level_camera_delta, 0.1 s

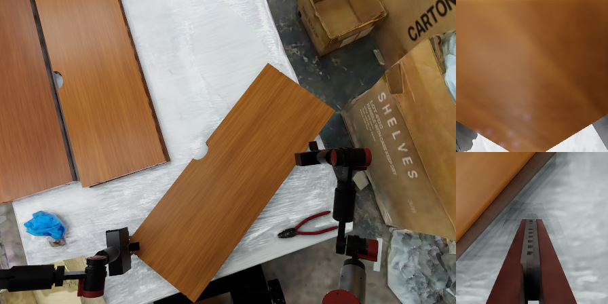R 305 1168 157, 0 99 14, 99 -1 13, 0. L -362 1173 -169, -1 100 0, 14 0 -99, 50. Camera 1191, 0 99 15, 100 0 0

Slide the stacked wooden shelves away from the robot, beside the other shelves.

R491504503499500501500 L503502502500500500498
